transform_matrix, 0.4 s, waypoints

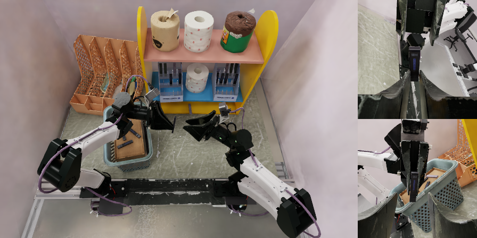R 186 -71 299, 42 86 30, 84 -23 -49, 46. L 191 -3 276, -18 -98 4, -80 17 58, 13. Camera -178 -8 951, 51 -3 -86, -1 -100 3
right matrix: 0.354 0.838 0.415 0.186 -0.460 -0.230 0.857 -0.071 0.814 -0.495 0.304 0.299; gripper: 0.046
left matrix: 0.571 -0.800 -0.182 0.191 -0.076 0.169 -0.983 -0.003 0.817 0.575 0.036 0.276; gripper: 0.013

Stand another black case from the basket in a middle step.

right matrix: 0.362 0.831 0.423 0.188 -0.456 -0.237 0.858 -0.071 0.813 -0.504 0.293 0.295
left matrix: 0.536 -0.826 -0.176 0.193 -0.049 0.177 -0.983 -0.005 0.843 0.536 0.054 0.288; gripper: 0.000
